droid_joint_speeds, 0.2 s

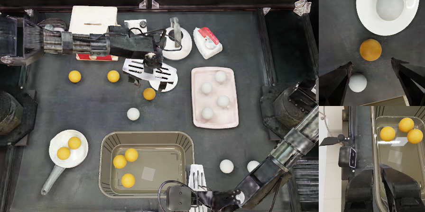R joints 46 13 16 -55 44 80, -261 -43 125, 6 71 -70, 100 -1 8, 7. L joints 10 29 -8 1 71 -67, 73 -1 72, 0 0 -100, -25 -97 0, 56. Camera -294 -12 867, 35 -2 -93, -3 -100 1

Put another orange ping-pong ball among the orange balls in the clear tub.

[0.00, 0.00, 0.00, 0.00, 0.00, 0.00, 1.00, 0.01, 0.07, 0.08, 0.00, -0.16, 0.01, 0.23]
